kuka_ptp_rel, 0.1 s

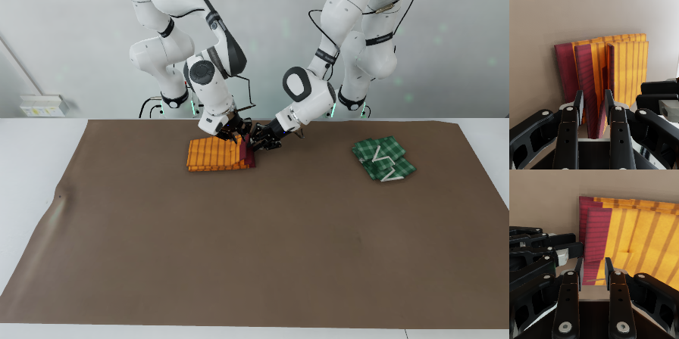R joints 26 -8 7 -138 23 126 10, 352 -95 98, -18 24 -95, 14 -95 -27, 28. L joints -61 2 8 -140 -101 156 42, 350 -47 54, 9 -73 -68, -4 -68 73, 29. Camera 1052 -40 879, -59 0 -81, -1 100 1

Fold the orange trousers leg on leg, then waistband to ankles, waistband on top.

R: PTP_REL {A1 -0.03, A2 -0.18, A3 -0.01, A4 0.43, A5 -0.16, A6 -0.62, A7 0.25}
L: PTP_REL {A1 0.13, A2 -1.01, A3 0.13, A4 -0.69, A5 0.71, A6 -0.02, A7 -0.54}
L: GRIP(28.2)
